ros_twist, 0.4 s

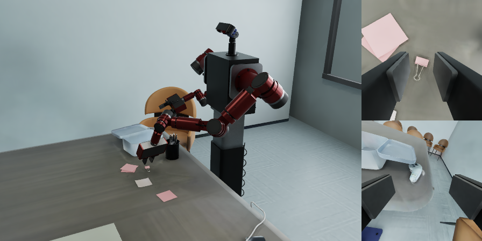R 284 -429 139, 92 0 -38, 11 -96 27, 78. L 543 119 55, 12 -48 -87, -97 -25 0, 30. Camera 939 1740 890, -32 -88 -34, -94 34 0

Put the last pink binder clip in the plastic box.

right_twist: {linear: {x: 0.000, y: 0.000, z: 0.000}, angular: {x: 0.00, y: 0.00, z: 0.00}}
right_gripper: {position: 0.078}
left_twist: {linear: {x: 0.002, y: -0.015, z: -0.025}, angular: {x: 0.00, y: 0.02, z: 0.02}}
left_gripper: {position: 0.045}
